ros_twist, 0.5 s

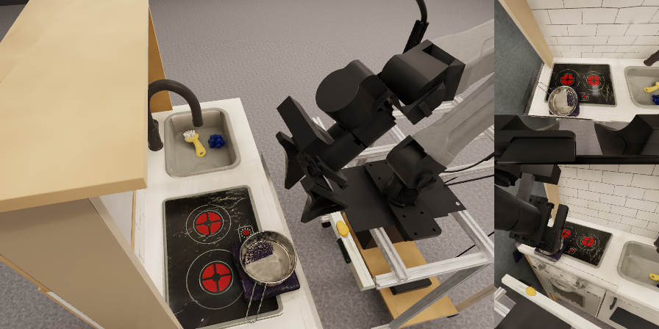R 246 28 184, 69 8 -72, 6 -100 -4, 72. Camera 396 298 612, -14 -65 -75, -98 21 0

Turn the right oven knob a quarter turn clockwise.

twist: {linear: {x: -0.002, y: -0.002, z: -0.001}, angular: {x: -0.01, y: 0.00, z: -0.01}}
gripper: {position: 0.074}
